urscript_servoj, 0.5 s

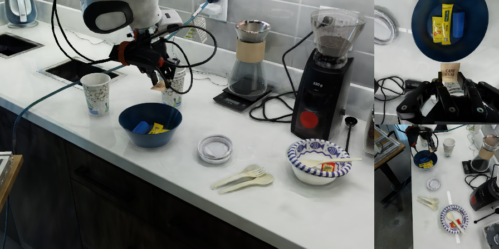R joints 6 2 19 -130 19 148 -49, 526 272 146, 18 30 -94, -87 50 -1, 39. Camera 532 -823 672, 5 85 -52, 100 -6 0
servoj([0.0999, 0.0395, 0.3348, -2.2776, 0.3309, 2.5900, -0.8595])
rq_move(143)

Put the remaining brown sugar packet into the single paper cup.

servoj([0.1653, -0.1310, 0.3934, -2.4391, 0.4079, 2.6167, -0.7788])
rq_move(145)
